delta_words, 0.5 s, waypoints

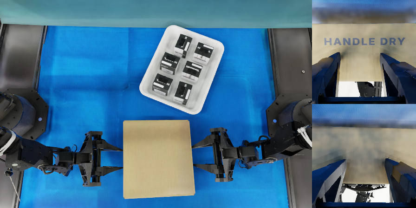R 126 740 46, -83 56 -3, 4 0 -100, 45. L -108 731 36, 84 54 2, -4 2 100, 45. Camera 800, 0 96 28, 100 -1 0

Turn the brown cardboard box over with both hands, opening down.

R left 1 down 4 away 1 tipaway 1 tipright 1 close 1 L left 6 down 13 away 4 tipaway 2 tipleft 3 close 1
